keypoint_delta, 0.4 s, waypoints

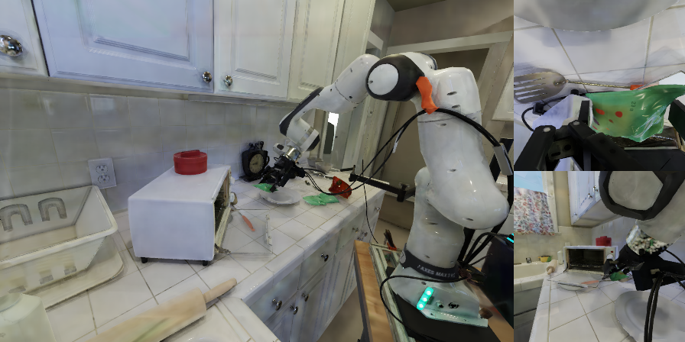R 60 350 850, -57 72 -39, 57 0 -82, 77. Camera 448, 2 30 95, 100 -6 0

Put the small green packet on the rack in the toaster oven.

R420492328492472530407473579
